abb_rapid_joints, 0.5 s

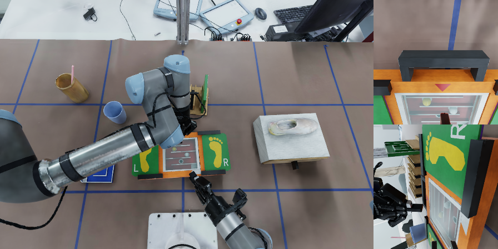R joints -9 -68 90 -11 30 129, 249 -41 115, 76 52 -38, -44 -2 -90, 22. L joints -35 -149 -70 -76 -141 -57, 395 4 104, -50 -2 -86, 5 -100 0, 0. Camera 191 -3 820, 35 -2 -94, -2 -100 2
T_ROB_R: MoveAbsJ [-9.0,-68.2,89.7,-11.3,30.4,128.7], vmax, fine, tool0;
T_ROB_R: g_MoveTo 21.9;
T_ROB_L: MoveAbsJ [-35.1,-148.7,-69.9,-75.7,-140.7,-57.2], vmax, fine, tool0;
T_ROB_L: g_MoveTo 0.0;

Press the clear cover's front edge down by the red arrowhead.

T_ROB_R: g_MoveTo 22.4;
T_ROB_L: MoveAbsJ [-34.7,-148.4,-67.7,-78.5,-140.5,-57.8], vmax, fine, tool0;
T_ROB_L: g_MoveTo 0.1;
